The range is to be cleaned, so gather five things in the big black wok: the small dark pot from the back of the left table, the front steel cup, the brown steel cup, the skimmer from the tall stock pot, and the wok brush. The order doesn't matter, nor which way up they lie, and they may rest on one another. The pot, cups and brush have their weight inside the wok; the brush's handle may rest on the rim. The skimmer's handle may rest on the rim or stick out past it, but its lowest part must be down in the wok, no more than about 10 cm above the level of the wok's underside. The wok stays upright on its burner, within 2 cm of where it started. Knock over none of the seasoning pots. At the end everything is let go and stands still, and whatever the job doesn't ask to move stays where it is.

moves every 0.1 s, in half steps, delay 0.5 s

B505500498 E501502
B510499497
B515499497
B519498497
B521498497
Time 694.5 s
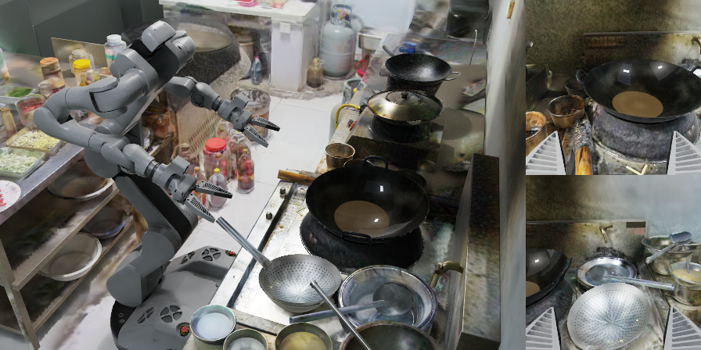C535 R471762584587535465462502407119e328714660 L514767705585540466461504408119e365709765 E500544

B521497497
B522497497
B522497497
B522497497
B522497497
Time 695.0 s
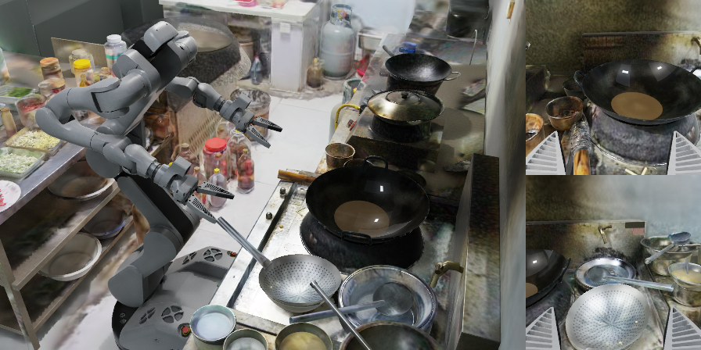C535 R473762582587535465462502408119e330714659 L517767703585540466461504408119e368709764 E500544

B522497497
B522497497
B522497497
B522497496
B522497497
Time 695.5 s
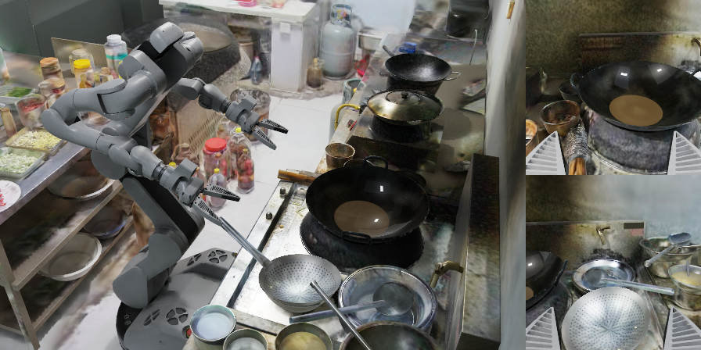C535 R478762579586535464461502408119e335714657 L523767699584540465460504408119e375709762 E500544

B522497497
B522496497
B522496497
B522496497
B522497497
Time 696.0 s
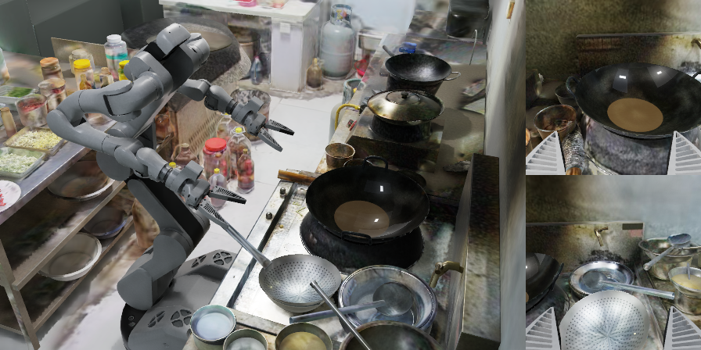C535 R483762576586535463460502408119e341714655 L529767696584540464459504409119e381709760 E500544

B522497496
B522497496
B522497497
B522497497
B522497497
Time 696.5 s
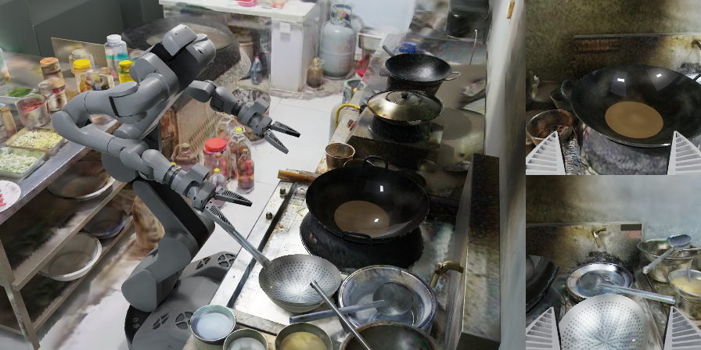C535 R488762572586535463460502409119e346714653 L534767692584540464459504409119e387709757 E500544

B522497497
B522497497
B522497497
B522497497
B522496497
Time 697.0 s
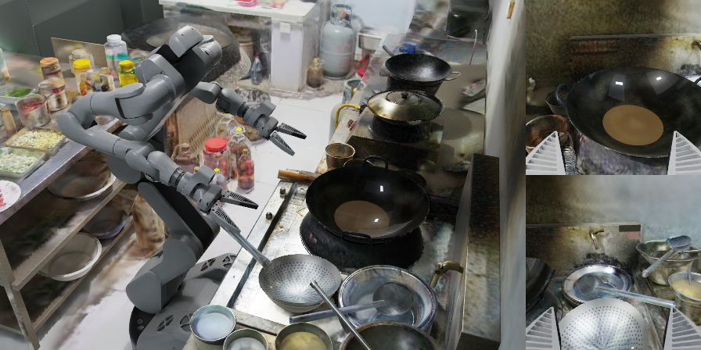C535 R493762569585535462459502409119e352714651 L540767688584540463458504409119e393709754 E500544

B522496496
B522496496
B522497497
B522497497
B522497497
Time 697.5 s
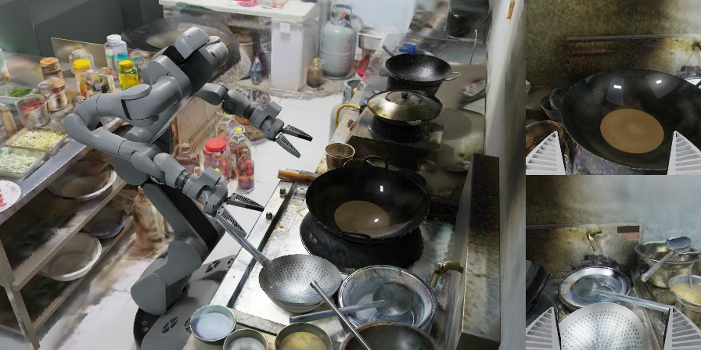C535 R498762566585535461458502409119e357714648 L546767685583540462457504410119e400709752 E500544

B522497497
B522497497
B522497497
B522497497
B522497497
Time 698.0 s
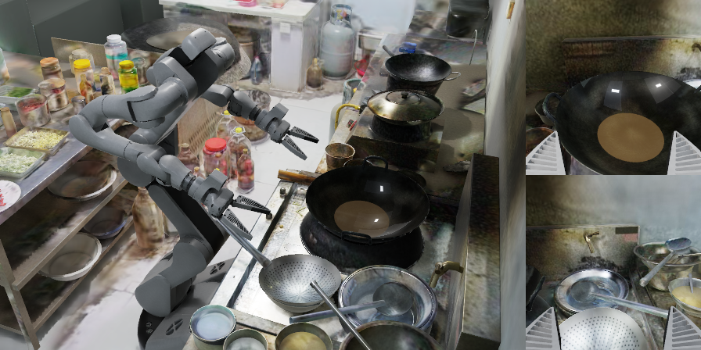C535 R502762562585535461457502410119e362714646 L551767681583540462456504410119e406709749 E500544

B522497497
B522497497
B522497497
B522497497
B522497497
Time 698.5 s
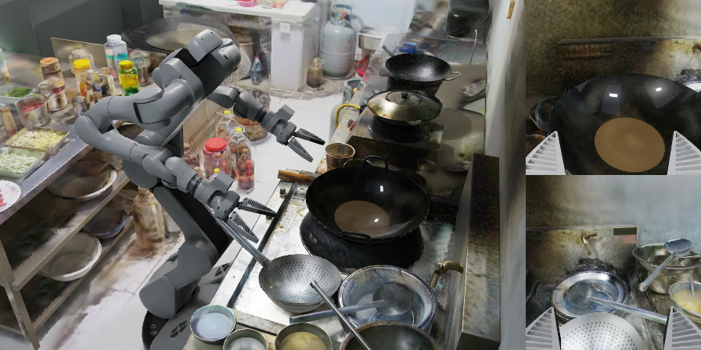C535 R507762559585535460457502410119e368714644 L557767677583540461456504410119e412709746 E500544

B522497497
B517497498
B512497498
B507498499
hold
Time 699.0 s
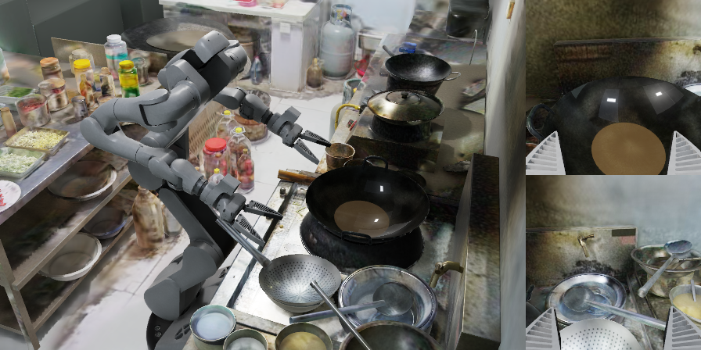C535 R512762555584535459456502410119e373714641 L563767673582540460455504411119e418709744 E500544

hold
hold
hold
L497506526504502503495
L495514551507504506495
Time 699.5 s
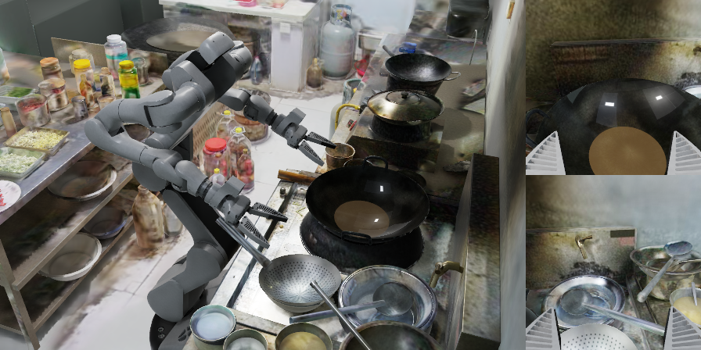C535 R515762553584535459455502410119e377714639 L566767670582540460455504411119e422709742 E500544

L493522561508506507491
L493524563508506507493
L491526564508506507490
L491526564508506507494e506470522
L491526564509504509491e508472525
L492524562508506507494
L490526562506506508490
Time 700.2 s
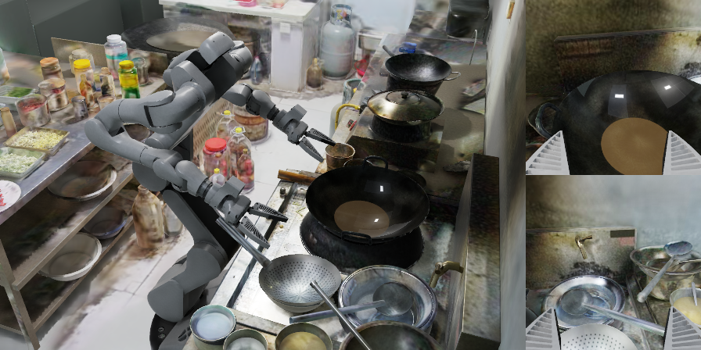C535 R515762553584535459455502410119e377714639 L567769680580545460452508413108e422705744 E500544

L493522563508506507493
L494522563508506507490
L493524563508506507494
L493522565508506507491
L494520563508508507494
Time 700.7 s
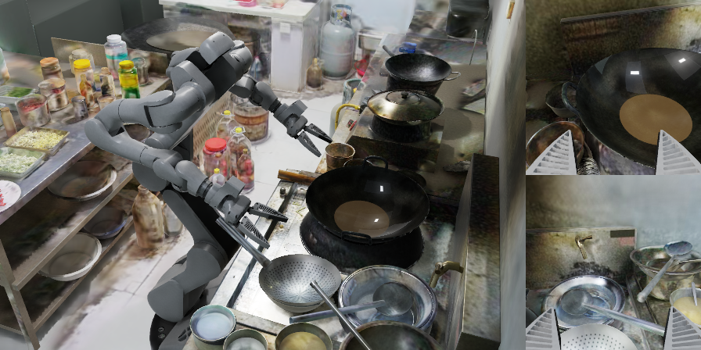C535 R515762553584535459455502410119e377714639 L565775698575553460447511416090e423698748 E500544

L494520563508508507490
L496520562508506507494
L496522562508506507491
L494522563508506507494
L495520564507506506490
